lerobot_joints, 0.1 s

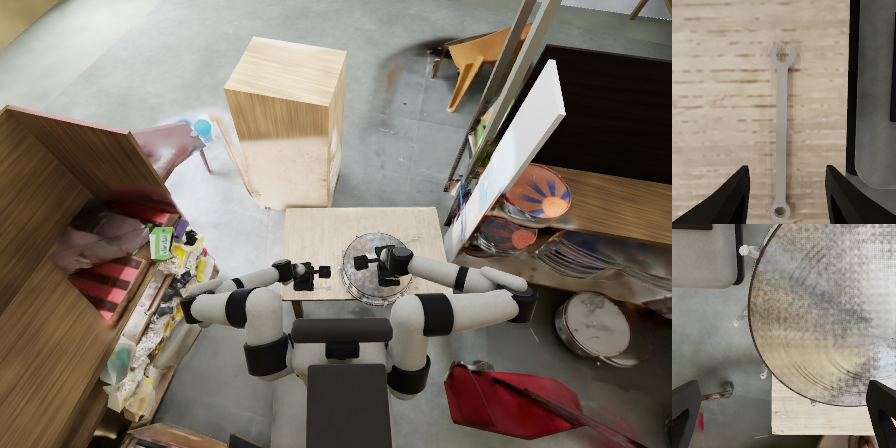R joints -54 72 -74 -142 -8 58 -58, 308 -165 232, 2 2 -100, 100 4 2, 89. L joints -29 49 -66 -110 -4 37 -40, 336 88 50, -1 -33 -94, -100 -1 1, 41. Camera -158 27 1344, 51 -2 -86, -1 -100 2
{"right_j1.pos": -53.6, "right_j2.pos": 72.1, "right_j3.pos": -74.0, "right_j4.pos": -142.3, "right_j5.pos": -7.7, "right_j6.pos": 58.0, "right_j7.pos": -57.9, "right_grip.pos": 99, "left_j1.pos": -29.2, "left_j2.pos": 49.0, "left_j3.pos": -66.4, "left_j4.pos": -109.6, "left_j5.pos": -3.5, "left_j6.pos": 36.6, "left_j7.pos": -40.4, "left_grip.pos": 46}

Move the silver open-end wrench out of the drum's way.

{"right_j1.pos": -53.6, "right_j2.pos": 72.1, "right_j3.pos": -74.0, "right_j4.pos": -142.3, "right_j5.pos": -7.7, "right_j6.pos": 58.0, "right_j7.pos": -57.9, "right_grip.pos": 99, "left_j1.pos": -28.8, "left_j2.pos": 48.1, "left_j3.pos": -66.2, "left_j4.pos": -108.5, "left_j5.pos": -3.8, "left_j6.pos": 36.3, "left_j7.pos": -40.4, "left_grip.pos": 45}
